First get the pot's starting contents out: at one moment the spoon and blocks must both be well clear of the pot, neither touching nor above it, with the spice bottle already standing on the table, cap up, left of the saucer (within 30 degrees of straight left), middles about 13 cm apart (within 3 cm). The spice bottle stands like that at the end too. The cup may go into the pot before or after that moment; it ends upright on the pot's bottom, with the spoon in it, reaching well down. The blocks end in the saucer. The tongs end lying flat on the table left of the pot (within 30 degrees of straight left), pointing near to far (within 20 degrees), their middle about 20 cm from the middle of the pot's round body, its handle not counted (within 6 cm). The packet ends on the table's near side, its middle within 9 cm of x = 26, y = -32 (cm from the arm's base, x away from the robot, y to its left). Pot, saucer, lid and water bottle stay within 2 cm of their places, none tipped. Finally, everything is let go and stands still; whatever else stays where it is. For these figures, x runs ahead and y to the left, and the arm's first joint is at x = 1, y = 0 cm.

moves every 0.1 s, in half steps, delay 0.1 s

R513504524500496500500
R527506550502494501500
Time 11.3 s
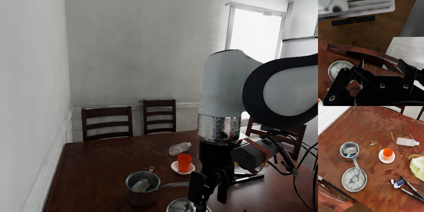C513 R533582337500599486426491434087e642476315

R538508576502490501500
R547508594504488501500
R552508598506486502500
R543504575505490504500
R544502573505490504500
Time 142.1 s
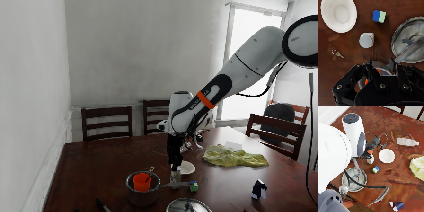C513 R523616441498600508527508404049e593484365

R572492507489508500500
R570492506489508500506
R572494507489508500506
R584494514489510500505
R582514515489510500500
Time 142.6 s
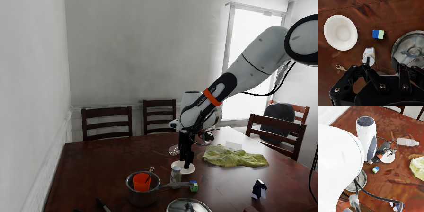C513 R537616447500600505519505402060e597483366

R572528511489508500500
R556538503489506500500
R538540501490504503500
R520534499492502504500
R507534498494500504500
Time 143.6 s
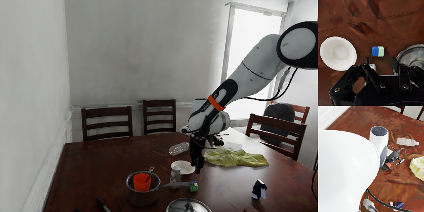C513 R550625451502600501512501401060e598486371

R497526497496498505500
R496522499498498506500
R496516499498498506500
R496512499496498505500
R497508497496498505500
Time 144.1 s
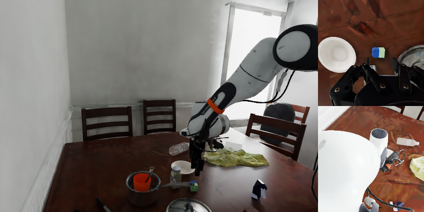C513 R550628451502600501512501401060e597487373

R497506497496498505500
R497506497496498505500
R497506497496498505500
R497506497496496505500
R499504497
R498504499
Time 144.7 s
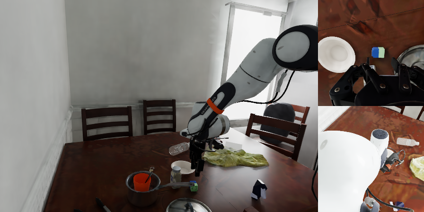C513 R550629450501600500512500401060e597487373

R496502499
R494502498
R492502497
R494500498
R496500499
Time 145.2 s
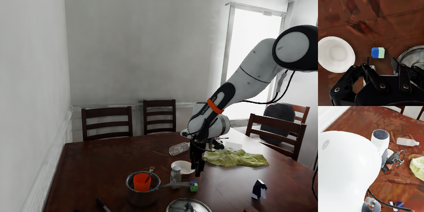C513 R550629450501600500513500401060e597487373

hold
hold
hold
hold
hold
hold
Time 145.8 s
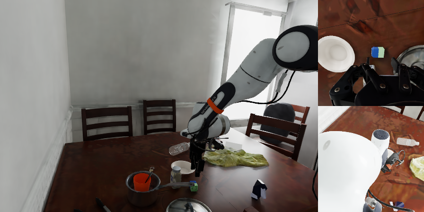C513 R550629450500600499513499401060e597487374

hold
R500522500500502500500
R500544500
R500562500501504498500
R502568501
R500558500
R499546504
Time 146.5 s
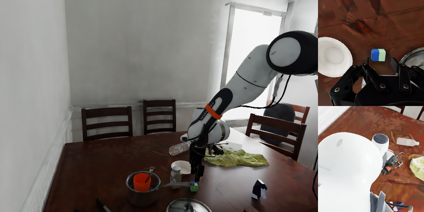C513 R551637450500600499513499401060e595490377

R496534505
R495526507
R495518507
R495518507
R496518505
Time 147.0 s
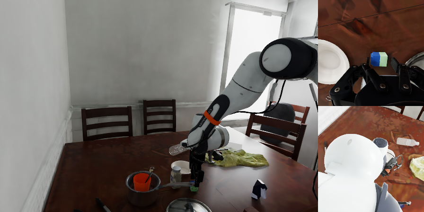C513 R551643450500600499513499401060e593494381

R496520505
R496522505
R496516505
R496510505
R496504505
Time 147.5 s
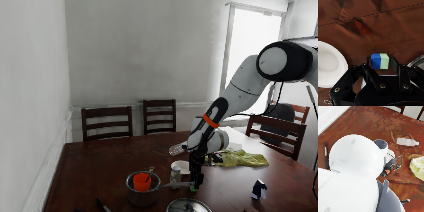C513 R551646450500600499513499401060e593495382

R496502505
R497500503
R497500503
hold
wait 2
R498502499501502498460
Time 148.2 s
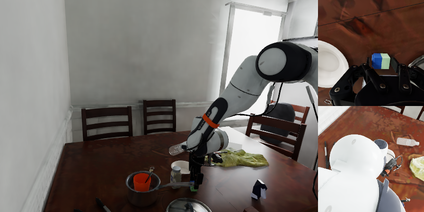C513 R551646450500600499512499401060e592496382

R498502499501502498460
R498502499501502498460
R500502500501500498460
R500502500501500498460
R500502500501500498460
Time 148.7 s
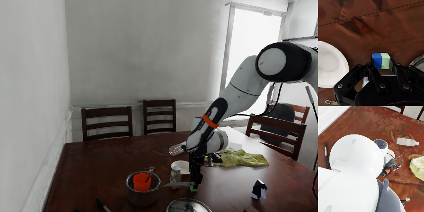C513 R550646450500600499511499401043e592496382

R500502500501500498460
hold
hold
hold
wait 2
R504502501
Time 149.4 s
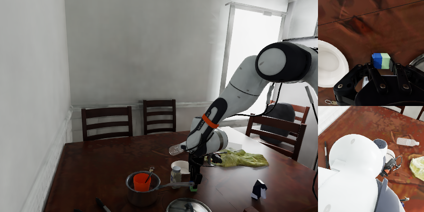C513 R550646450500600499511499401043e592496382

R504502501
R504502501
R504502501
R504502501
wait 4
R503474499
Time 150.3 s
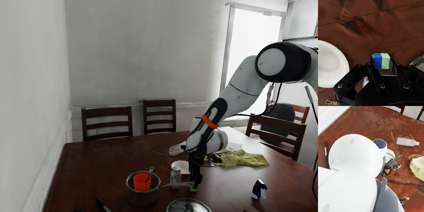C513 R550646450500600500511500401043e592495382

R501446498
R500402506
R496360511
R490362535
R487382553
R486414567
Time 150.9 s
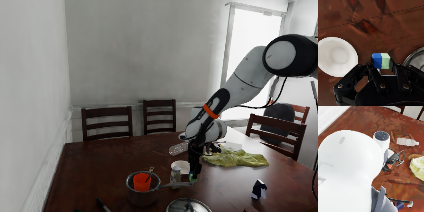C513 R549633455501600500511500401043e594492378

R484452579
R481476587
R476492596
R479498575
R476506577497496503490
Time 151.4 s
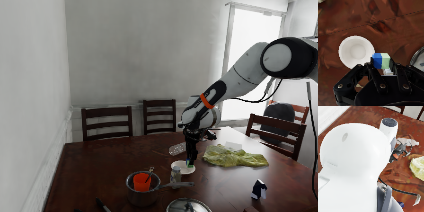C513 R547625469501600501509501400043e594494381

R475510580497494503490
R472510590497494503490
R476504572497494503490
R480528555497496503490
R484544537497496503490
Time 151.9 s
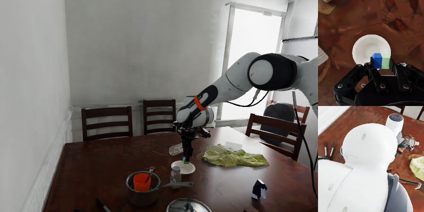C513 R544628482501600501509501400043e591503389

R487554525497496503490
R488552521497494503490
R486532521499494504490
R487522519501496504490
R488514517502496505490
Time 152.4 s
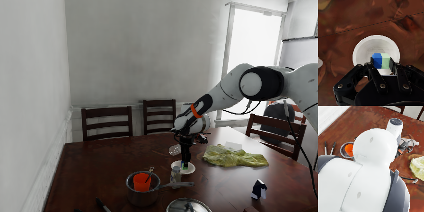C513 R543639485503600499510498400043e589511395

R488510515502496505490
R490508511502496505490
R490506511502496507490
R490506509502496507490
R490506509502496507490
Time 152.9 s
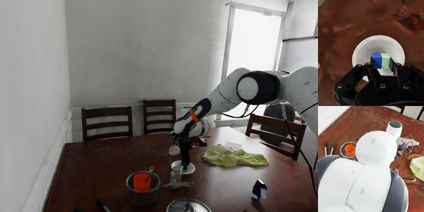C513 R543644486503600499510499400043e588514396

R488504509502496507490
R488498509500496506490
R488498509500496506490
R489498507500496506490
R490498505500496506490
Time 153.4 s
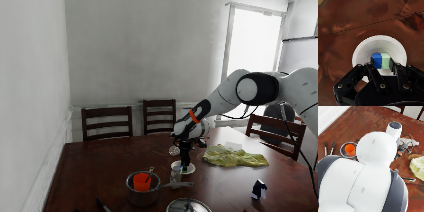C513 R543645486502600500510499400043e588515397

R492498505500496506490
R492498505500496506490
R492498505500496506490
R492498505500496506490
R492498505500496506490
R490498505
R490498503
R491498501
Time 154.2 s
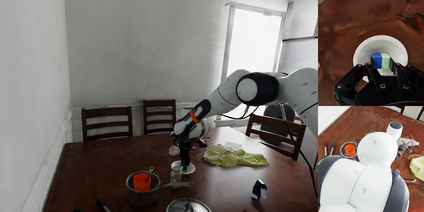C513 R543645487502600500512500401043e589516397

R492498499
R492498499
R492498499
R492498497
R492498497
R492498497
R492498497
R492498497
R492498497
R494498498
R497498497
hold
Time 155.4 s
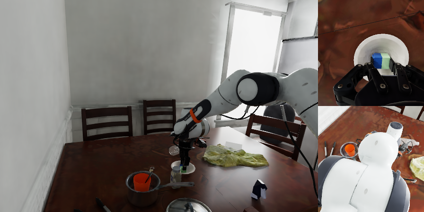C513 R542645487500600500512500401043e589516397

hold
R499498497500500500518
R499498497500500500518
R499498497500500500518
R499496497500500500512
R500494500
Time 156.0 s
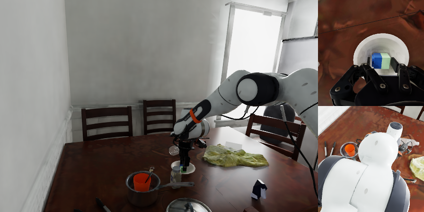C513 R542646487500600500512500401059e589516397

R500492500
R500492500
R500492500
R500492500
R502494501
R503494499
R503494499
R503476497
R503456497
R503422497
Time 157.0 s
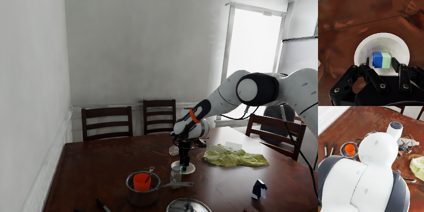C513 R541645488499600500512500401061e589515397

R505392493
R509374488
R511364483
R514380479495502496500
R516400478495502496500
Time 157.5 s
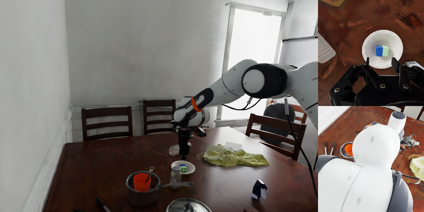C513 R540627490499600502512502401061e591509394

R517440476495502496500
R518470479495502496500
R518490479495502496500
R518498479495502496500
R518498481
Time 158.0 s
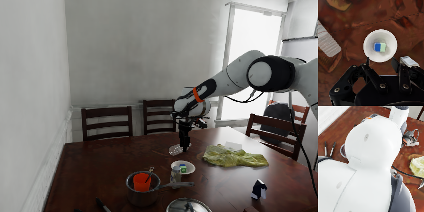C513 R540618490499600501512502401061e592504390

R515496482
R515496482
R515496482
R515496482
R515496482
R514496484
R514494486
R512492490
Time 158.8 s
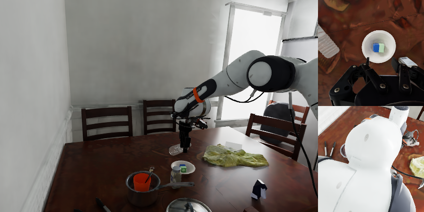C513 R540618488499600500512500401061e592504390

R510492491
R509492493
R507494492
R506496496
R503498497
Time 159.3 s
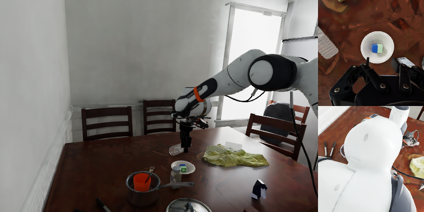C513 R541618487500600500512500401061e593503390

hold
hold
hold
hold
hold
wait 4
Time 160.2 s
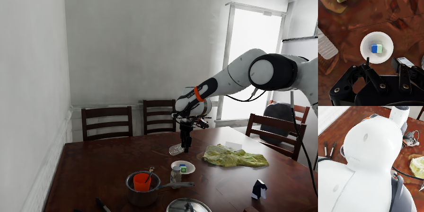C513 R542617487500600499511499401061e593502390

hold
hold
hold
hold
hold
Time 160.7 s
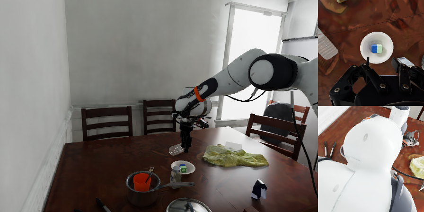C513 R542617487500600499511499401061e593502390

done
